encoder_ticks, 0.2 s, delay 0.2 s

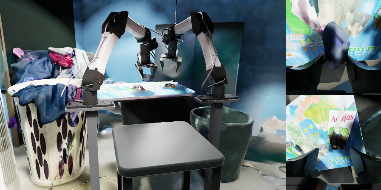R joints 14 117 101 -58 4 35, 420 -198 109, 29 0 -96, -36 -93 -11, 86. L joints -47 123 104 -59 -6 -50, 298 -19 81, 22 -8 -97, 5 -99 9, 58. Camera -937 274 286, 95 -20 -24, -21 -98 0
2206,3384,3202,1391,2095,2450,86,1516,3445,3229,1379,1979,1483,58

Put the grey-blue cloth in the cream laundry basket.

2206,3384,3202,1391,2095,2450,87,1518,3397,3215,1384,1980,1484,17
